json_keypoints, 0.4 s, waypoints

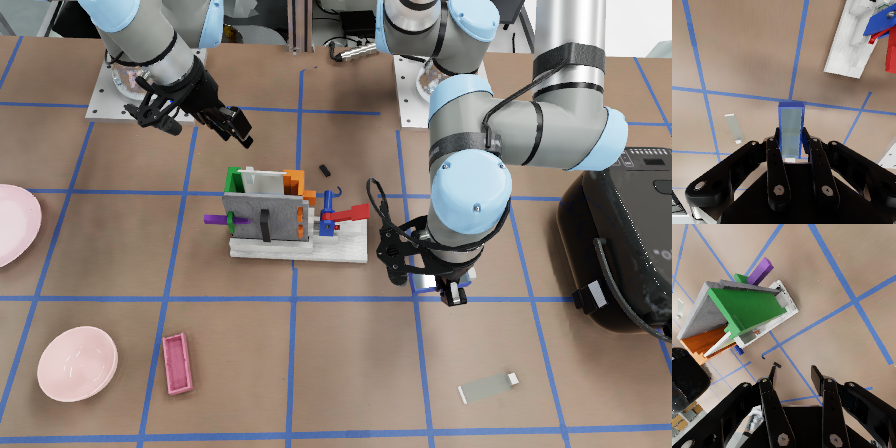R 298 -114 172, 0 40 -92, -57 -76 -33, 55. L 569 239 161, -8 17 -98, -99 -13 5, 36. Camera 826 17 823, -47 7 -88, 2 100 7
{"right": {"points": [298.5, -161.7, 282.1, 319.6, -85.1, 184.6, 276.8, -142.1, 159.8]}, "left": {"points": [577.9, 217.7, 278.6, 541.0, 235.1, 162.4, 596.3, 242.2, 159.3]}}

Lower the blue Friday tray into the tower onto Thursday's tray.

{"right": {"points": [410.7, -274.5, 265.8, 415.0, -222.7, 151.2, 354.9, -268.9, 153.1]}, "left": {"points": [515.6, 89.5, 348.6, 495.4, 109.1, 231.5, 515.6, 111.2, 230.1]}}
